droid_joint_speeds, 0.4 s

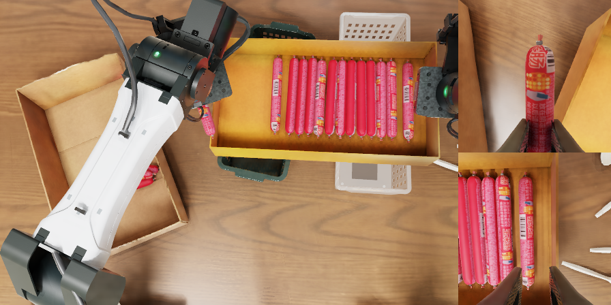R joints 1 98 87 -60 0 3, 386 -255 198, 34 -1 -94, -6 -100 -1, 20. L joints -24 110 103 -68 -13 -39, 405 117 195, 32 11 -94, 30 -95 -1, 16. Camera 144 -3 875, 21 9 -97, 2 -100 -9

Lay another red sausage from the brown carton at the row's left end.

[0.00, 0.00, 0.00, 0.00, 0.00, 0.00, 0.79, -0.13, 0.10, 0.12, 0.01, 0.07, 0.27, 0.89]
